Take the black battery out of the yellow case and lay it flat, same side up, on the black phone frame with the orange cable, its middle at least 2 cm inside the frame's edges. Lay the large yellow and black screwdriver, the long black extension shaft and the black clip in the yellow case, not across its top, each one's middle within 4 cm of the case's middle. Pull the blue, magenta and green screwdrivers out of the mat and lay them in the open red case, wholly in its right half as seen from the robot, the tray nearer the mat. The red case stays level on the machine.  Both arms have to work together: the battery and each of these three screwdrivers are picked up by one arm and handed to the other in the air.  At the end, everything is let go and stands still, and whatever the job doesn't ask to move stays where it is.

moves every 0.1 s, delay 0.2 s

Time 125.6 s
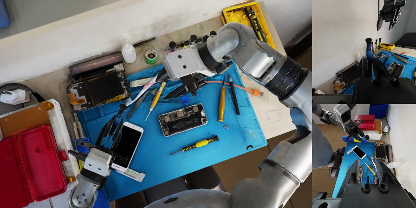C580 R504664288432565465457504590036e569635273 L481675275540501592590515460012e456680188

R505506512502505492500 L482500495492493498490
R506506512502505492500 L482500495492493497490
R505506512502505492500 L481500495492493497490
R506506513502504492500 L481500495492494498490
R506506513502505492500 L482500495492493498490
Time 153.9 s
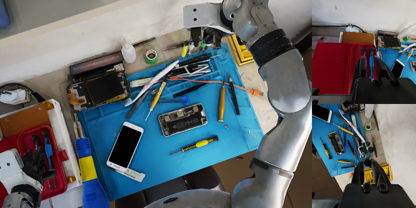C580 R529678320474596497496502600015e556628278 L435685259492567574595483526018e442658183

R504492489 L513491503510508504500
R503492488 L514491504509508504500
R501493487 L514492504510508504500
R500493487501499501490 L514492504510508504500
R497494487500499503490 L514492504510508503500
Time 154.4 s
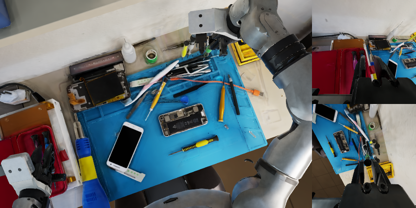C580 R532674315475597497496502600015e561624275 L441681261499555583598484512018e445663181

R495494487500498504490 L516493504509508503500
R491494487500497505490 L517494503509508503500
R489494488500496506490 L517495503509509503500
R487495489500496507490 L517496503509509503500
R486495490500496508490 L518496503509509503500
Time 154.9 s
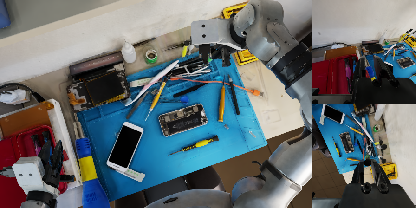C580 R531672309471596495494504600015e566623271 L448678263507542590599488498018e449667180

R485495490499495508490 L519497502509508503500
R484496491499495508490 L519497502509508503500
R484497491499495508490 L520498502509508503500
R484497491499496508490 L520498502509509503500
R484497491499496508490 L521499501508509503500e506500495
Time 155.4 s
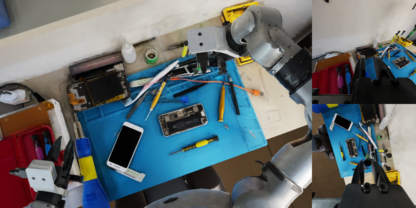C580 R526671304463592490487506599015e567623270 L454675264515530594599494486018e454671178

R484497491499495508490 L521499501508509503500e505499495
R485497491499495509490 L521500501508508502500
R485496490500495509490 L521500501509508502500
R485496490500496509490 L521501500508508502500
R484496490499496508490 L521502500508508502500
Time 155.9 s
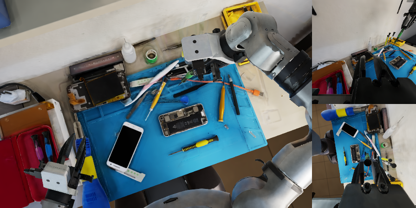C580 R521671299454588484480507598015e568623270 L462674265525519595597502474018e457673177

R484496491499495508490 L521502500507508501522
R484496491499495508490 L522502499507508501522e504502500
R484496490499495509490 L523502499508508502513e502502500
R483496490499495509490 L523502499508508502500
R484495490499495509490 L523502499508508501500
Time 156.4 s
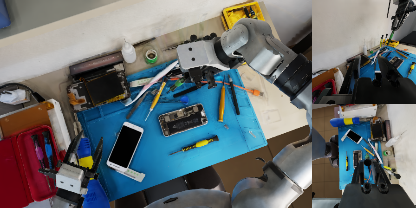C580 R516670294447582479473508596015e569624270 L469675266533509594593510466039e460675178

R484495491499496509490 L523501499508508501500
R484496490499496509490 L523501500508509501500
R484496490499496509490 L523501500508509501500
R484495490499495508490 L522500501507508501500
R484495490499495508490 L522500501507508501500
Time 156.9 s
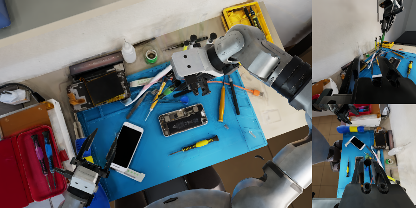C580 R510669290440575473466507594015e569626270 L476676267543500591589518458039e462677179

R488496493500497506490 L517499500505506500500
R489496494499498506490 L516500501504506499500
R489496494499498506490 L515499501504505499500
R489496494499497507490 L516499502505506500500
R490496494500497506490 L515499502504505500500
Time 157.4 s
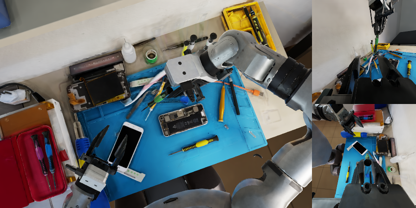C580 R506669286436570467461507592015e569627271 L482676268549494587585524453039e462680182

R490495495500498506490 L514498503504505500500
R491496495500498505490 L513498502503505499500
R491496495499498505490 L513498502503505499500
R493496497500499504490 L511498500502504499500
R493496498500499504490 L510498500502503499500
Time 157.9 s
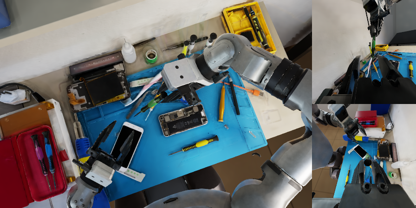C580 R503669283434565464457506590015e568628271 L485676270554491584582529451039e463683186

R494497498500499504490 L510498500502503499500
R493497497500499504490 L510497502503503499500
R494496498500499504490 L510497501502504498500
R493496497500499504490 L509498501502504498500
R494496497499499504490 L509498500502504498500
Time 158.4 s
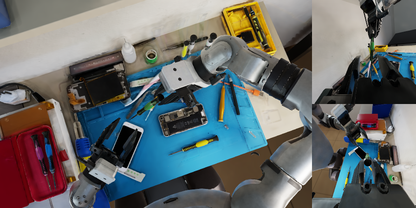C580 R502668282432563462455505589015e568628272 L487675272556489582581531450039e463684188

R494496498499499504490 L509497501502503499500
R494496498500499503490 L509497501502503499500
R494496499500500503490 L509497501502503499500
R495496499500500503490 L509498501501503498500
R495496498500500503490 L509497500502503499500
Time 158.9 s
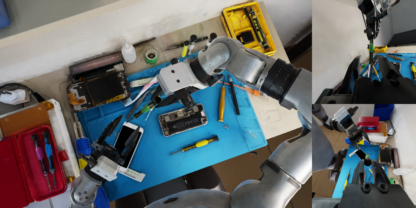C580 R500668281431561460453505588015e568629272 L488675273558488581579533449039e462685190

R495497498500499503490 L509497501502503499500
R494497498500499504490e501506501 L509497501502503499500
R495497498500499503490 L509498500501503498500
R496496501 L508498499501503498500
R497496501 L507498498501503499500
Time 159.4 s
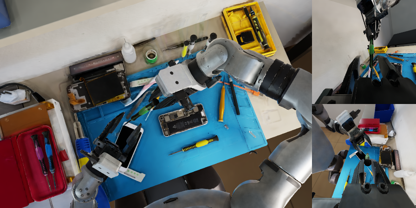C580 R499668280430558458452505587015e567630273 L489675275559487580578534448039e462686192

R498497501 L507497498
R498497501 L507497498
R498497501 L506497498
R499498501 L505497498
R499498501 L503498498
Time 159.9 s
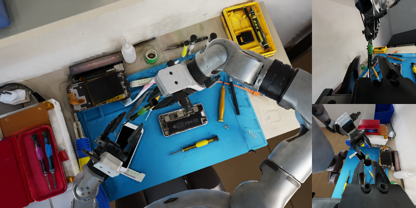C580 R498668280430558458451504587015e567630273 L490675275560486579578534447039e463686193

L502498499
hold
hold
hold
hold
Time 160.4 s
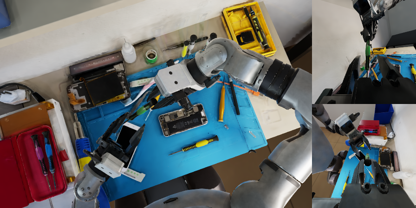C580 R498667280430558458451503587015e567630273 L491674274561485578577534447039e463686193

L502500503
L504500505500502501500
L505499506
L504501506499502501500
L503502506499502501500
L503501506
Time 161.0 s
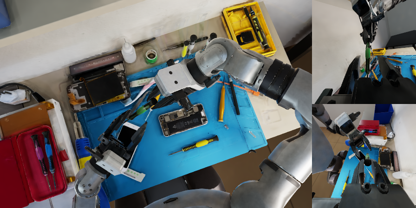C580 R498667280430558459451503587015e567630273 L493673276562485577576535445039e462687195

L502502504
L502502504499501501500
L503501504
L503501505
L503502505
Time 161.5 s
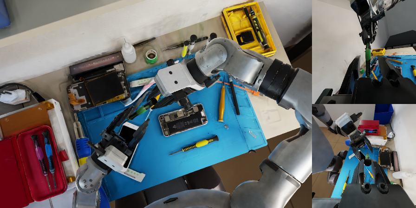C580 R498667280430558459451503587015e567630273 L494673277564485575574536444039e462687197

L503501505
L503501505
L503501505
L503501506
L503500505
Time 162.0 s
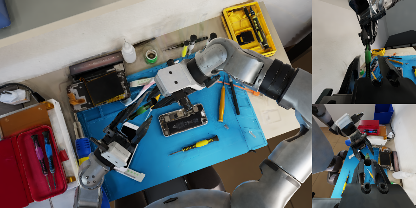C580 R498667280430558459451503587015e567630273 L496673279565486575574536443039e462688200

L501501504499500501466
L500501502500500501466
L500501501500500501479
L500501501500500500495
L500501501500500500495
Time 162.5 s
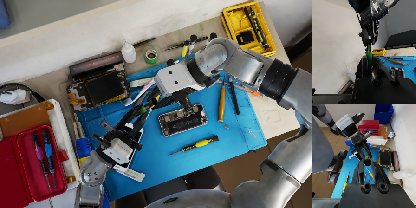C580 R498667280430558458451504587015e567630273 L496673281564486575574536443012e462688201

L500501500500500500495
hold
hold
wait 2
R500500500500500501522
R500500500500500501522
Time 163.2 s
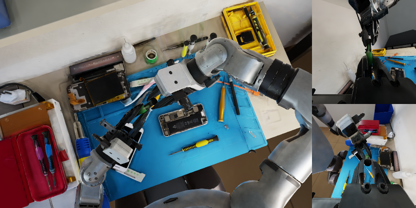C580 R498667280430558459451503587015e567630273 L496673281564486575574536443012e462688201

R500501499500500500516
R501501500
hold
hold
hold
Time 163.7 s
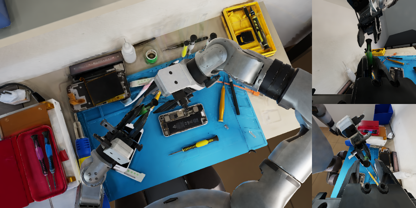C580 R498667280429558459451503587035e567630273 L497673280565486575574536443012e462688201

R502500500 L495500499499499500490
R502499501 L491501497498497499490
R503498501 L486501496496496498490
R502498501 L485500495495495497490
R503497502 L483499495495495497490
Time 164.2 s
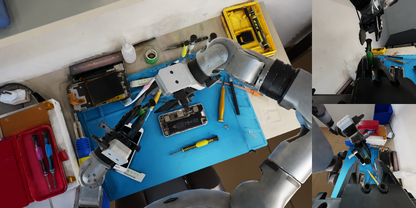C580 R498667280429558459452503587035e568630273 L495674280563488577575535444012e462688199

R502497502 L484499495495495497490
R502497502 L483498496494494497490
R502497502 L483498496493493497490
R503496503 L483498495493493497490
R503496503 L483499495493493497490
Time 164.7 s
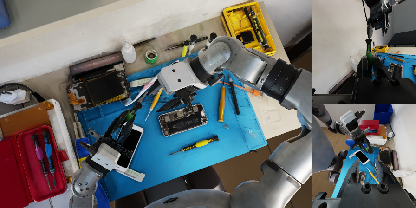C580 R500666281430558459452504587035e568630272 L488675278556492583581527448012e462686194

R503495503 L483499495493493497490
R503496502 L483498495492493497490
R502496502 L483499495492492497490
R502496502 L483499495492492497490
R502496503 L484500495492493497490
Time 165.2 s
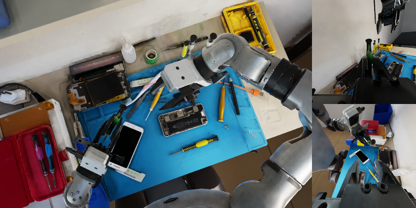C580 R501665281430558459452504587035e569630272 L481674275546499589587518455012e461684189

R503496503 L484499495492493497490
R503496503 L484500495492493497490
R503495503 L483500495492493497490
R503495502 L483500495492493497490
R503496502 L483500495492493497490
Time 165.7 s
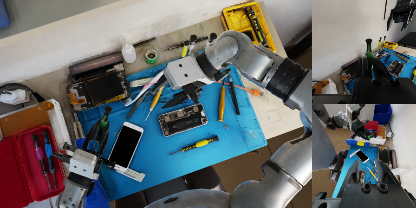C580 R502664282430558459452504587035e569629271 L474674273535508593593509464012e460682186

R503496502 L483501494492493497490
R502496502 L483502494492492497490
R502496503 L483502494492492498490
R502496503 L484502494491493498490e487488495
R503495503 L483503494491493498490e485486495
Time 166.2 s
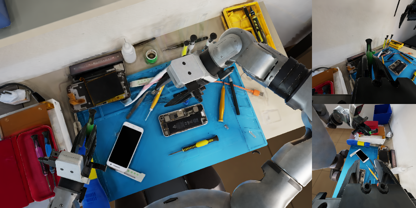C580 R504663283430558459452504587035e570629271 L467674271525516595597501474012e459680185

R503495502 L484503494492493497490
R503496502 L483502494493492496490
R503496502 L483503494492493497490
R503496503500500501525 L482504494492493497490
R503496503500500501525 L482504494492493497490
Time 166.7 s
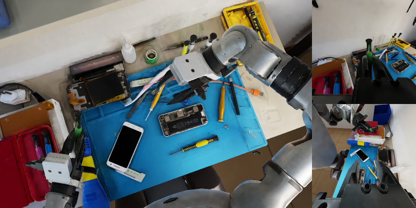C580 R505662284430558459452504587035e570629270 L460675268516526595599495485012e455676183

R502495503500500501514 L481504494492493497490e489486495
R502495502 L482505494492493498490e489484495
R502495502 L482505495493493497490
R503496502 L481503496494492497490
R503496502 L480504495493492497490
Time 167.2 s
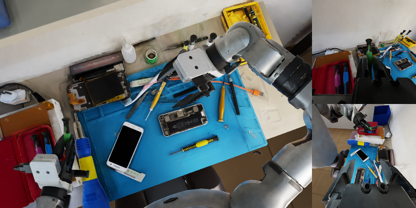C580 R506660285429557458451504587059e570628270 L454677266508537593599490495012e451672182

R503496502 L481506493493493498490
R502495502 L481506493493493498490
R502495503 L480506494493493498490
R503495503 L480506494493493498490
R503496502 L480506494493493498490
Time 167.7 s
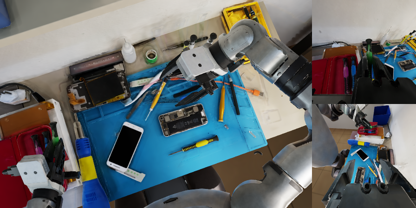C580 R507659285429557458451504587059e570628270 L447679263501544590599486506012e449669181

R503496502 L481506494494493498490
R502496502 L482506494494493498490
R501496502 L486504495496495499490
R501496502 L487503496496496499490
R502496502 L486503496496495499490
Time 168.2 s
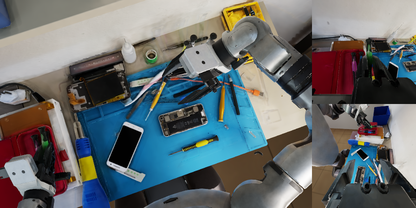C580 R509658286429557458451504587059e571628270 L441682261495552585597484516012e448666181

R502497502 L486503496496495499490
R501497501 L487503496496495499490
R501497501 L487502496497496499490
R501497501 L488502496497496499490
R501498501 L488502497497496500490
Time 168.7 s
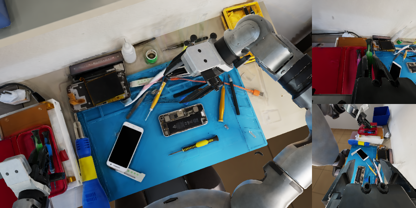C580 R509657286429557458451504587059e571628269 L437684259492557582596483521012e447665181

R500498501 L491500498498497500490
R500498501 L491500498498497500490
R501498501 L492500498
R501498501 L491500498498498500490
R501498501 L491500498498498500490
